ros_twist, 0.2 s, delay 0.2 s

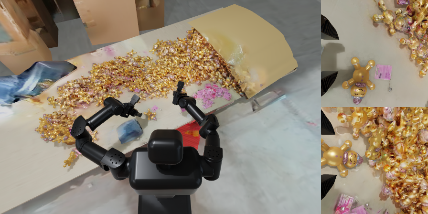R 698 -154 67, 68 -20 -70, -29 -96 -1, 69. L 495 204 94, 37 -27 -89, -60 -80 -1, 55. Camera -180 15 1346, 50 1 -87, -1 -100 -1

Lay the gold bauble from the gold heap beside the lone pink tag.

right_twist: {linear: {x: 0.001, y: -0.002, z: 0.000}, angular: {x: 0.00, y: 0.00, z: 0.00}}
right_gripper: {position: 0.068}
left_twist: {linear: {x: -0.018, y: 0.019, z: 0.002}, angular: {x: -0.04, y: -0.01, z: 0.05}}
left_gripper: {position: 0.056}
